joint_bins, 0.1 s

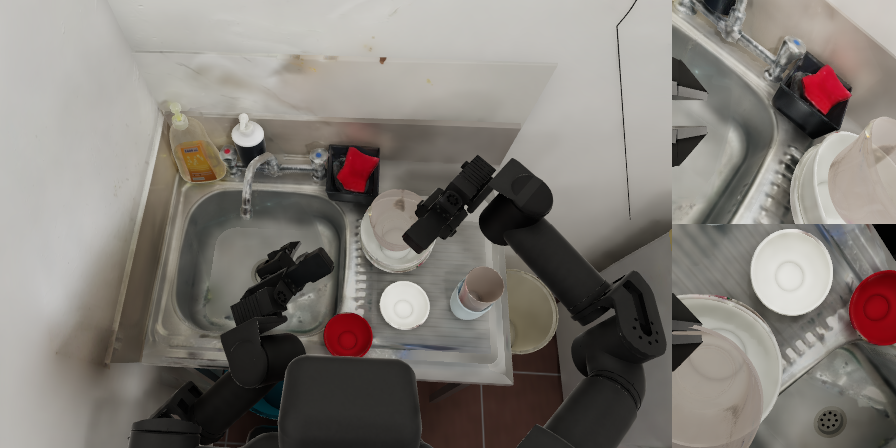R joints -65 -43 67 -89 6 -9 87, 475 -143 286, -7 25 -97, 63 76 15, 3. L joints -3 18 -40 -136 -67 75 -57, 429 108 261, 73 -21 -65, -62 -61 -50, 20. Camera 43 15 1332, 39 2 -92, 6 -100 1

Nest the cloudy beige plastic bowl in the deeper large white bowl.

130 129 130 131 130 126 124 0 128 128 128 128 128 128 128 52
